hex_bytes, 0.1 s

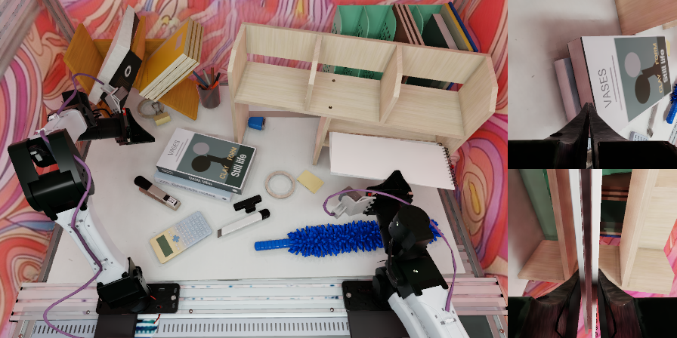R 340 668 367, 3 13 99, 1 -99 13, 15. L -314 741 545, 76 47 46, 64 -65 -40, 0. Camera 849, -1 86 50, 100 1 0

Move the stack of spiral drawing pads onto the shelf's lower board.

81580681B7ED80580DFFF800800800800800800FFF
